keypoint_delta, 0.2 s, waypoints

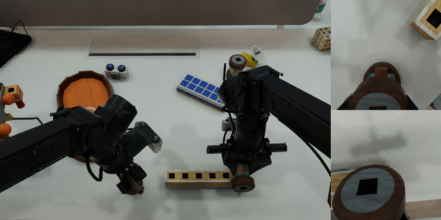R 164 634 306, 1 97 -26, 100 -2 -1, 31. L -94 628 302, 20 97 15, 62 0 -79, 51. Camera 698, -1 79 61, 100 2 0

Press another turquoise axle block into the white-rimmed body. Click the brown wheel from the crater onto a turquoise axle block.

R500500499477500500523500500 L500500500516499484488499520
